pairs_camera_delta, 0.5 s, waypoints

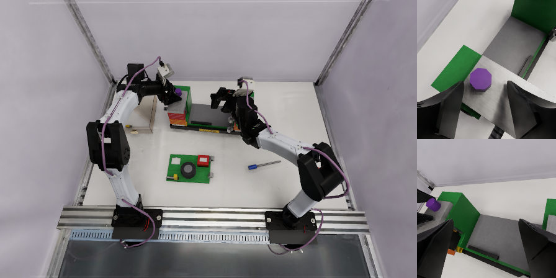R 60 -176 921, -30 -78 55, 90 -4 44, 89. L -138 -200 983, 84 -18 51, 44 77 -46, 59. Camera 956, -1 -50 -87

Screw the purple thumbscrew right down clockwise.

R: position x=+0 y=+0 z=-1 rotation rx=-0.3 ry=+0.5 rz=+0.1 grip=+1 | L: position x=+3 y=-8 z=-10 rotation rx=+1.4 ry=-11.8 rz=-21.5 grip=-1
